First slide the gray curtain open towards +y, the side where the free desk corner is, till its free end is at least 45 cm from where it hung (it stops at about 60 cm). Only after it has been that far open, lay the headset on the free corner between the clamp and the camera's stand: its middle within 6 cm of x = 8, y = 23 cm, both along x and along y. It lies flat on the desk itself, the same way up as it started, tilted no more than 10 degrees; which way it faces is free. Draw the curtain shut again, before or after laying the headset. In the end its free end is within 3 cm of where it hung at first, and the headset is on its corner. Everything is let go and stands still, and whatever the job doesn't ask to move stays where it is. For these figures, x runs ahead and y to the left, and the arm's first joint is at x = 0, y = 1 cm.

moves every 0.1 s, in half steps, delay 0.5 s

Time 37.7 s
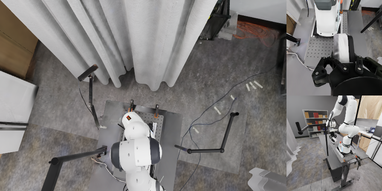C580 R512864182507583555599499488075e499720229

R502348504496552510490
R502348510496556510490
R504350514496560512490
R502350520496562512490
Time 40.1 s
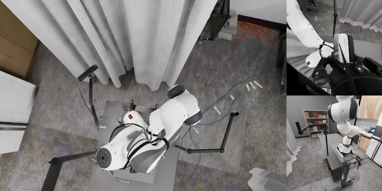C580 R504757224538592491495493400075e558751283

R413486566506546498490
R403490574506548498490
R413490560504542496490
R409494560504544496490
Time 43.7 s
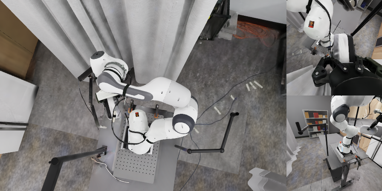C580 R459798290508581443405489472075e558745271

R488604524508534484490
R488616524508538484490
R490600522508532486490
R490602516508532486490
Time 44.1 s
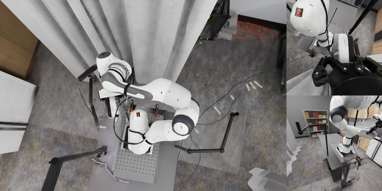C580 R459808292503580441402490482075e558745269

R488606514508534484490
R486616512510536484490e468466497
R490600512508530484490
R490602508508530484490
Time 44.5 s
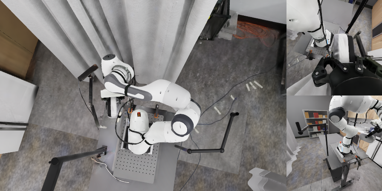C580 R459821293497580439401492495075e558744267

R490606508510532484490
R488616506510534484490
R494600508510528484490
R494602504508526484490
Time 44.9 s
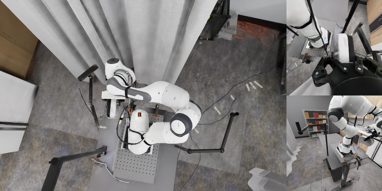C580 R457831292491579440400492504075e558743266

R490604506508526484490
R486614504510526484490
R492598506510520484490
R496602506510518484490
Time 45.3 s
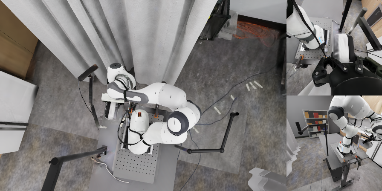C580 R454843291486580442401493515075e555740267

R496606508510518484490
R496608510510518484490
R500606510510516484490
R504596514512512484490
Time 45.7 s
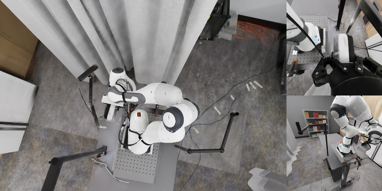C580 R451856288480580443403494525075e549737272

R506584518512512486490
R510562522512510488490
R513552526512508488490
R513546530512508490490
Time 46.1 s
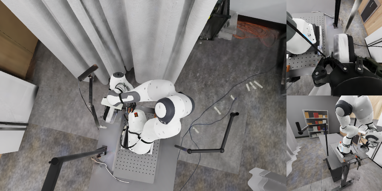C580 R448866286478580444405495530075e542735280

R511544532512508490490e467502529
R511542534512506490490e471504527
R509536536514506492490
R505532534514506492490
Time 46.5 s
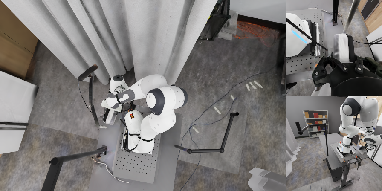C580 R447876284479580444405498532075e534735290

R503530534512508492490
R501532534512508492490
R501528534512508494490
R501524534512508494490
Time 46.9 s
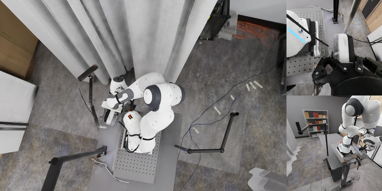C580 R448880284480580444405499533075e531736294

R499518534512508494490
R499514534512508494490
R499512536512508494490
R501512534512508494490
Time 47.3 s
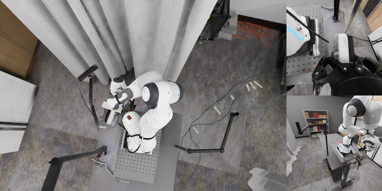C580 R448883284480581444405499532075e529737296

R501510530510508496490
R502508520506506496490
R504504512504504496490
R504504510
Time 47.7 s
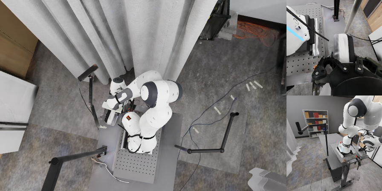C580 R448884284481581445405499532075e528738297

R504504510
R506504508
R506504508
R506504508504500500514
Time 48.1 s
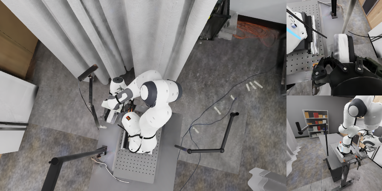C580 R448885287480583448406500535075e528738298

R506504508504500500513
R506504508502500500513
R508502504502498500508
R506500498
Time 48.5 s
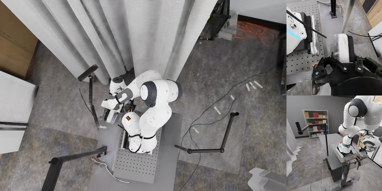C580 R447885287480583448407500536075e528738298

R506500496
R506500494
R506500494
R506500494
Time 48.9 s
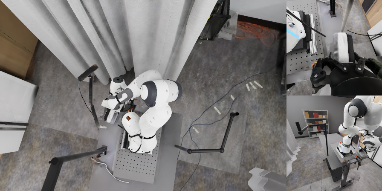C580 R447886289479584449407499537088e528738298

R504500494
R504498496
R506484506
R508470514
R515444530
R521424544
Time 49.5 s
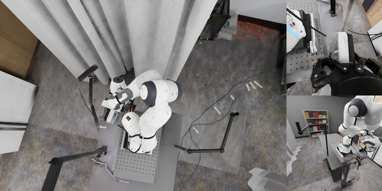C580 R448886289480584449407500536088e528737298

R525408556
R527400561496504500500
R521408556494504502500
R513416546494504504500
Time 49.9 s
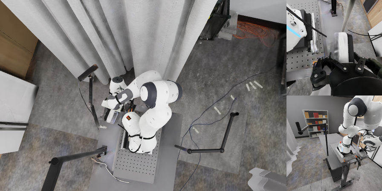C580 R448884289481585450406499534088e528736295

R501438526494504506500
R492456512492504508500
R488468502492504508500
R486474498492504508500
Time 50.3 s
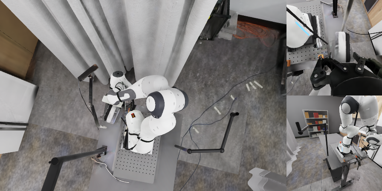C580 R452873297483586451406501534088e535733284

R486476498492504508500
R488476498492504508500
R490480500494504506500
R494484502496502504500
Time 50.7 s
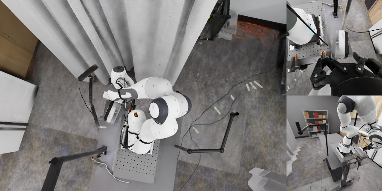C580 R455867302484586452406502534088e538732278

R496492500
hold
hold
hold
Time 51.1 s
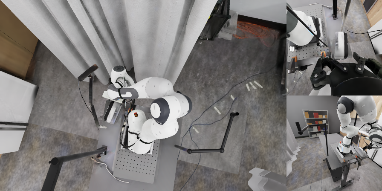C580 R454865301483585450406501535088e539732278

R502504500
R502504500
R502504500
R502504500
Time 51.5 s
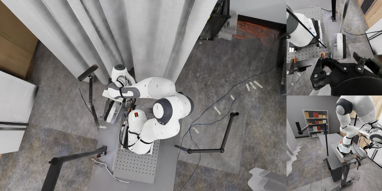C580 R453863302480584449407500536088e541734278

R502504500
R502504500
R502504500
hold
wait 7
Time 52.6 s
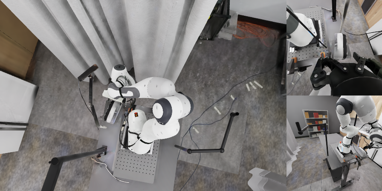C580 R453863301481584449406500535088e541733278

hold
hold
hold
hold
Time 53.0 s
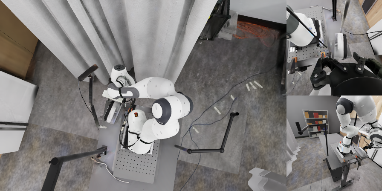C580 R454864301482584449406501535088e540733278

hold
hold
hold
hold
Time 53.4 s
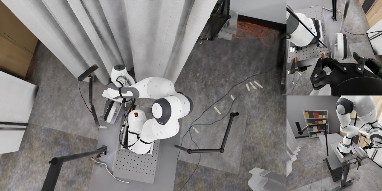C580 R454864301482584449406501535088e540733278

hold
hold
hold
hold
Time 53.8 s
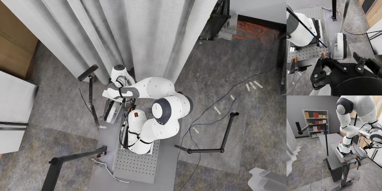C580 R453864301481584449406501535088e540733278

done
